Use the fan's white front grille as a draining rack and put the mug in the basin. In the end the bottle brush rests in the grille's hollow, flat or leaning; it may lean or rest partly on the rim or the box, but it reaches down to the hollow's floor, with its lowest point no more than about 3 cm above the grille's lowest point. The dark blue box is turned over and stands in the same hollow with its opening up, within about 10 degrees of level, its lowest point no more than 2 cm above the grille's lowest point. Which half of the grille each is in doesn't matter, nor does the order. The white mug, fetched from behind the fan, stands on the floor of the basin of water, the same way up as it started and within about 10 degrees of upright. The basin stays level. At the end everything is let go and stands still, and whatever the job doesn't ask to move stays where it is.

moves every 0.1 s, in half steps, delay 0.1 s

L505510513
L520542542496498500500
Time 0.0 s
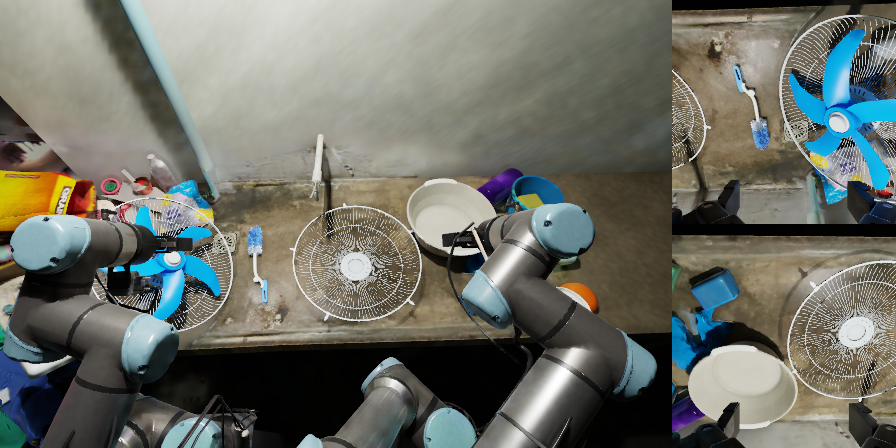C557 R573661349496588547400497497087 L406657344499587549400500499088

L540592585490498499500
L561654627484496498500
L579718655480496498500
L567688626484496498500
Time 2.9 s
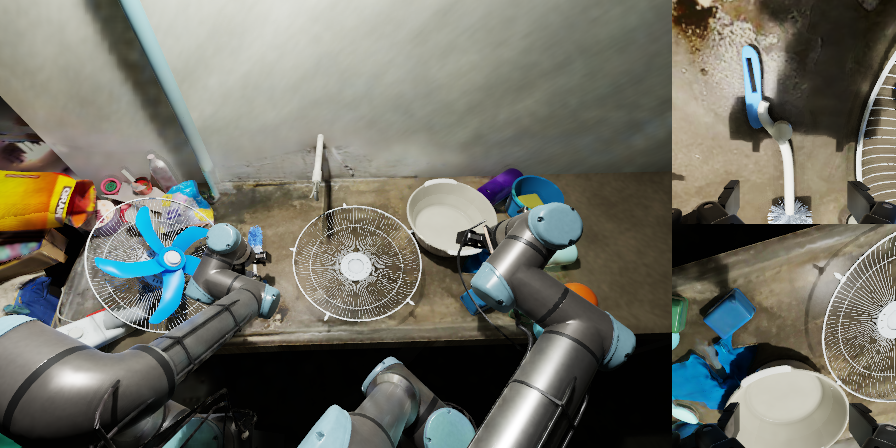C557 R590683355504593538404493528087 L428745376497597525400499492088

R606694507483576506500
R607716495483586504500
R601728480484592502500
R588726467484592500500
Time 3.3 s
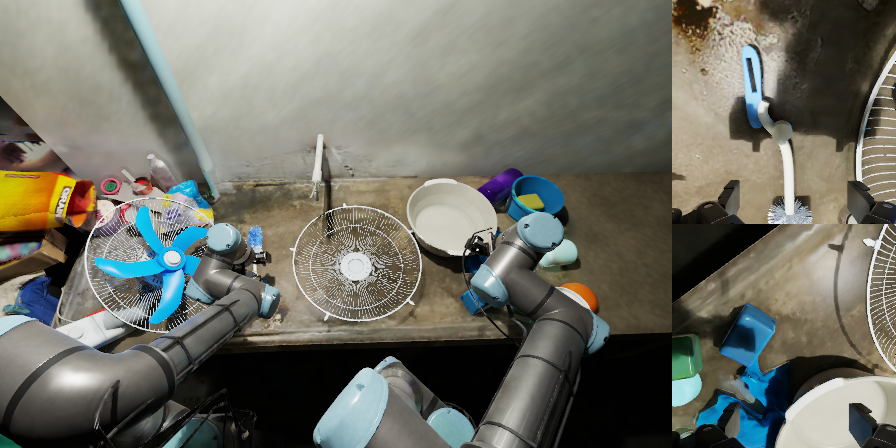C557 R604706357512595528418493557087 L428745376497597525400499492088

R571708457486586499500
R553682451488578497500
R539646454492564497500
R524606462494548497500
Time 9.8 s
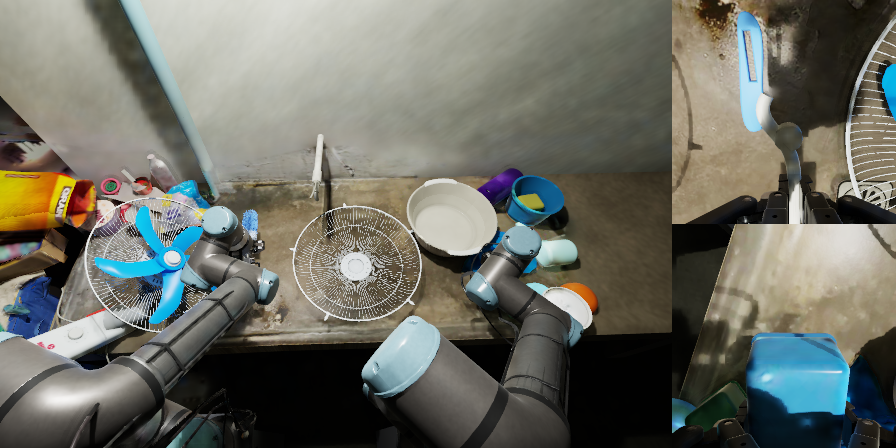C557 R619729351524597511457500590068 L428733379497597525400500490011

L500490500
L500492500
L500494500
L500496500
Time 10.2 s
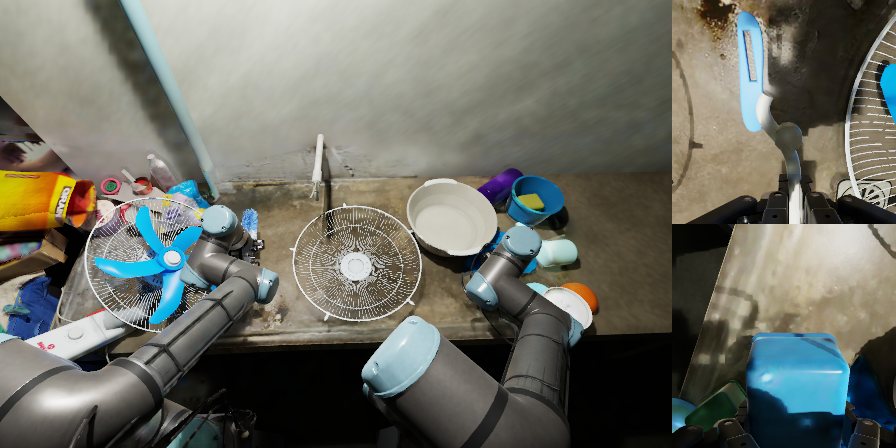C557 R619729351524597511457500590068 L428732379497597525400500490011

L500496500
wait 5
L516500504500506500490
L563500515498526502490
L630500527496552502490
L705502537492580503490
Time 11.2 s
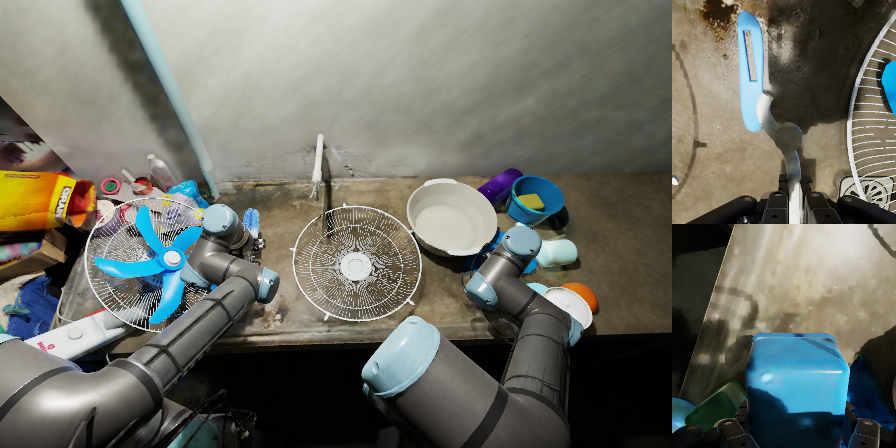C557 R619729351524597511457500590068 L431731380498597525400500494011

L770504534492604503490
L727504525492586503490
L752506510492594503490
L756510496494594503490
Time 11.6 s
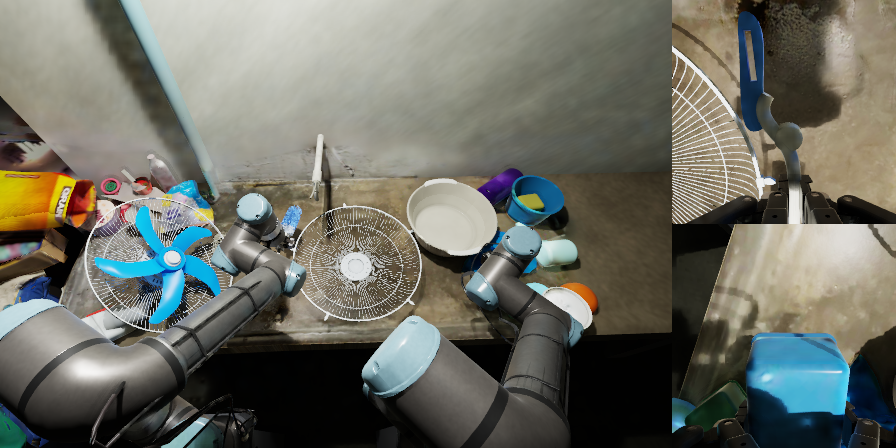C557 R619729351524597511457500590068 L457731384506597522404499529011

L702508491494574501490
L693510482496572502490
L651510481496556500490
L606508485498540500490
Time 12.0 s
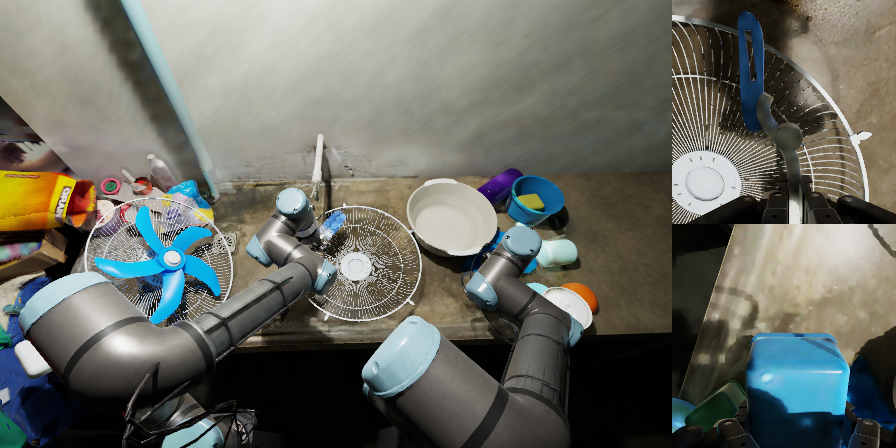C557 R619729351524597511457500590068 L483732384511598516420499559011

L567506489498526500490
L537506494498514500490
L519504496498506500490
L510504497
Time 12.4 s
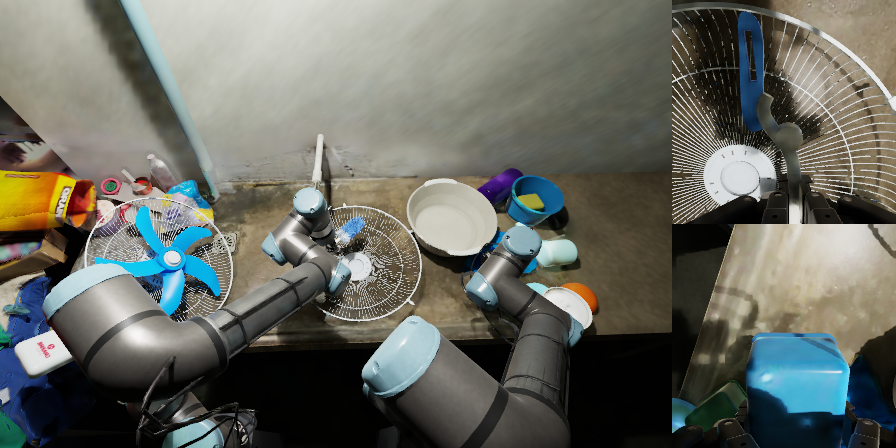C557 R619729351524597511457500590068 L493732382514598514428500570011

L504504498
L502504498
L502504498
L502504498
L502504500
L500504500
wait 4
L500512504
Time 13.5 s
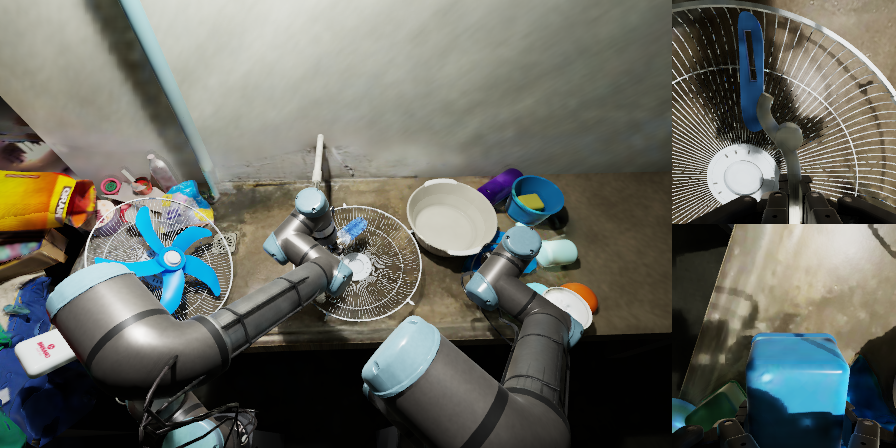C557 R619729351524597511457500590068 L494733382514598513429501570011

L501520508
L501528508
L501534506
L500538504
L500540502
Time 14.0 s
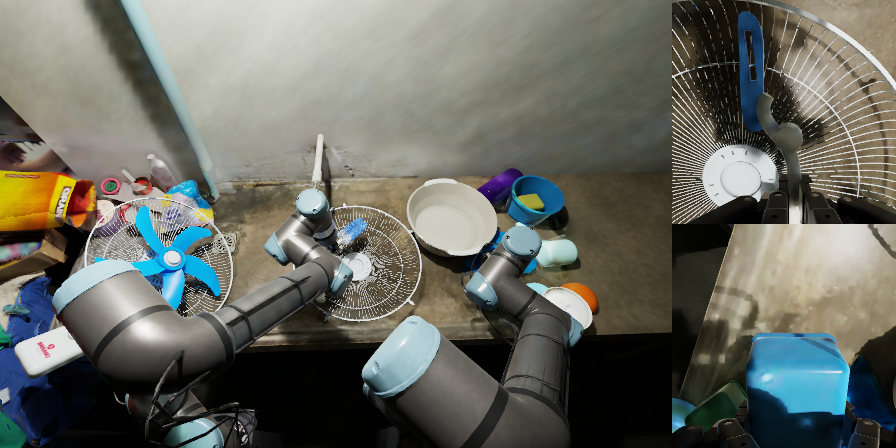C557 R619729351524597511457500590068 L494736383514598513429501570011

L498540500
L498540500
L498538500
L498538500
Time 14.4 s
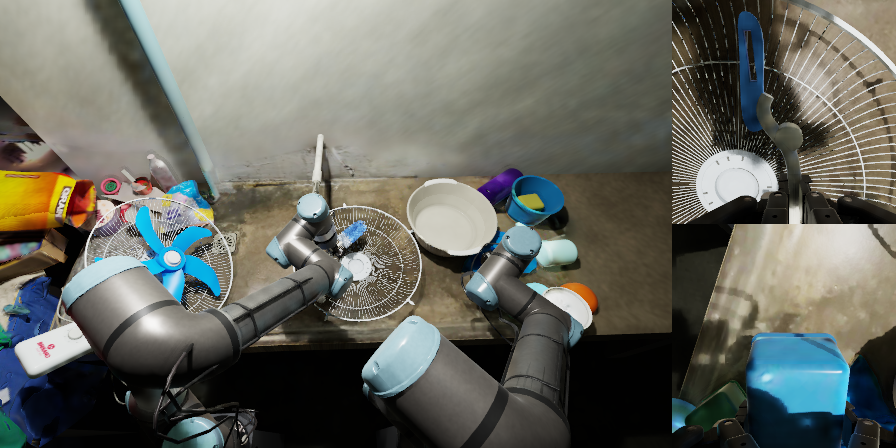C557 R619729351524597511457500590068 L494740383514598513429501570011

L498538500
L498540500
L500536498
L500530498
